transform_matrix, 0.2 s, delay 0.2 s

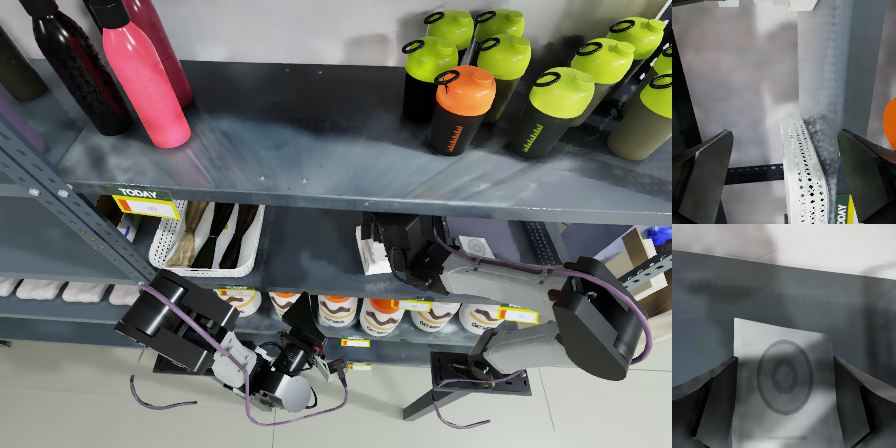R 310 -84 151, 94 15 -29, 16 -99 1, 72. L 99 82 73, 89 -45 -8, -6 4 -100, 87. Camera -177 1 820, 56 3 -83, 6 -100 0
right matrix: 0.288 0.160 0.944 0.310 0.053 -0.987 0.152 -0.084 0.956 0.006 -0.293 0.151; gripper: 0.072
left matrix: -0.448 -0.065 0.892 0.099 -0.894 0.042 -0.446 0.082 -0.009 -0.997 -0.077 0.073; gripper: 0.087

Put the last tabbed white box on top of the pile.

right matrix: 0.335 0.161 0.928 0.311 0.060 -0.987 0.149 -0.084 0.940 0.006 -0.340 0.141; gripper: 0.087
left matrix: -0.448 -0.065 0.892 0.099 -0.894 0.043 -0.446 0.081 -0.009 -0.997 -0.077 0.073
